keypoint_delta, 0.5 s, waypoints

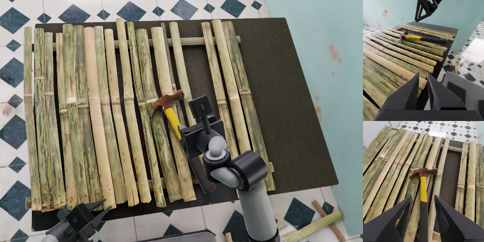R 137 723 263, -32 71 63, 90 1 45, 50. L -63 773 64, 70 38 60, 65 1 -76, 18. Camera 870, 15 92 35, 99 -16 0

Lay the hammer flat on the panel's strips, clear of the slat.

done
